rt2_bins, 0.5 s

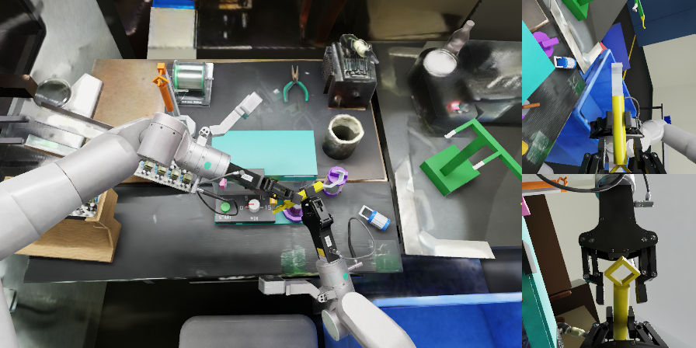R 398 -120 222, 86 30 41, -35 -25 90, 16. L 388 -83 228, -29 -89 -35, -33 -25 91, 35. Camera 150 -1 865, 41 -4 -91, -3 -100 3

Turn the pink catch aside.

0 128 128 128 128 128 128 255 141 170 135 136 104 139 123
